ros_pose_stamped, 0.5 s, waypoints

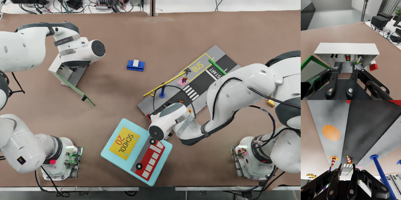R 231 -129 73, 55 -38 -74, 58 82 1, 37. L 472 468 161, 25 66 -71, 93 -36 0, 35. Camera -80 21 1045, 34 1 -94, 0 -100 -1
right_pose: {position: {x: 0.2306, y: -0.1292, z: 0.0729}, orientation: {x: 0.283, y: 0.888, z: -0.106, w: 0.346}}
right_gripper: {position: 0.0365}
left_pose: {position: {x: 0.4723, y: 0.4678, z: 0.1615}, orientation: {x: -0.761, y: -0.523, z: -0.316, w: 0.218}}
left_gripper: {position: 0.0354}

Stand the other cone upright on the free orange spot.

right_pose: {position: {x: 0.2307, y: -0.1289, z: 0.0685}, orientation: {x: 0.283, y: 0.889, z: -0.108, w: 0.344}}
right_gripper: {position: 0.0361}
left_pose: {position: {x: 0.4723, y: 0.4677, z: 0.1615}, orientation: {x: -0.761, y: -0.523, z: -0.315, w: 0.218}}
left_gripper: {position: 0.0357}
